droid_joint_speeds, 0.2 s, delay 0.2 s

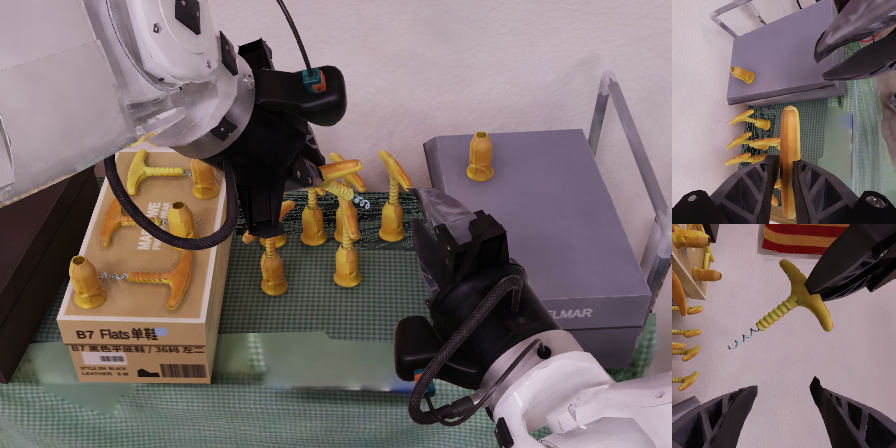R joints 44 -54 -61 -131 46 34 -58, 496 -47 272, 90 43 6, -7 0 100, 45. L joints -72 -84 75 -93 -104 1 -37, 514 45 294, 46 -41 -79, -88 -10 -46, 12. Camera 14 5 728, 71 3 -70, 3 -100 -2

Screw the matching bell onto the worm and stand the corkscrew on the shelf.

[-0.45, 0.14, 0.54, 0.53, 0.85, -0.61, 0.34, 0.47, 0.00, 0.00, 0.00, 0.00, 0.00, 0.00, 0.00, 1.00]
